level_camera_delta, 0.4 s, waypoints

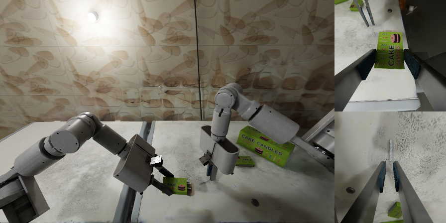R 168 471 395, 0 100 -1, -35 1 94, 14. L 3 422 323, 70 71 -4, -5 -1 -100, 51. Base. Camera 504, 0 44 90, 100 1 0

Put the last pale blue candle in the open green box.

R497521500500500500501 L500500500500500500497 B500500500
